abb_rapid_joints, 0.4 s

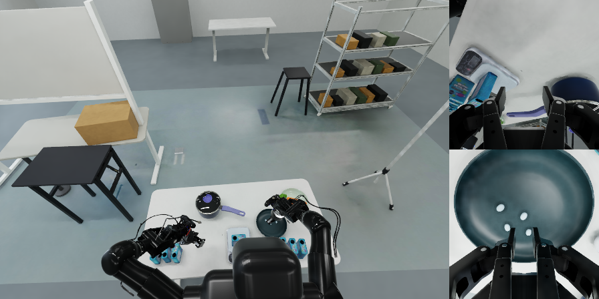R joints 85 -15 -39 51 -68 40 13, 446 -218 64, 14 10 -99, -56 83 1, 25. L joints -103 60 45 -108 81 -19 -9, 321 221 171, 25 -42 -87, 70 70 -14, 56. Camera -77 63 1296, 69 0 -73, -3 -100 -3
T_ROB_R: MoveAbsJ [85.1,-15.1,-38.5,51.2,-67.6,40.2,13.5], vmax, fine, tool0;
T_ROB_R: g_MoveTo 25.4;
T_ROB_L: MoveAbsJ [-102.6,60.2,44.6,-108.4,80.6,-19.0,-9.0], vmax, fine, tool0;
T_ROB_L: g_MoveTo 55.5;

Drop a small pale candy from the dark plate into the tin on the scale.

T_ROB_R: MoveAbsJ [85.9,-14.5,-40.5,51.2,-65.9,39.3,14.0], vmax, fine, tool0;
T_ROB_R: g_MoveTo 24.8;
T_ROB_L: MoveAbsJ [-100.1,83.1,50.0,-103.8,79.6,-14.6,-16.1], vmax, fine, tool0;
T_ROB_L: g_MoveTo 56.2;
